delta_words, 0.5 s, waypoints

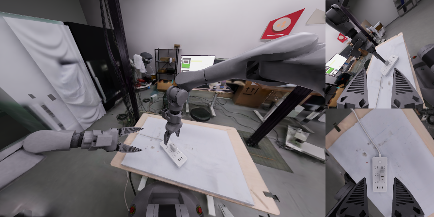R 62 530 378, 0 100 0, 79 0 61, 99. L -121 423 302, 82 46 35, -1 61 -79, 98. Base. Camera 674, 0 59 81, 100 0 0

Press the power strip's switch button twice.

done
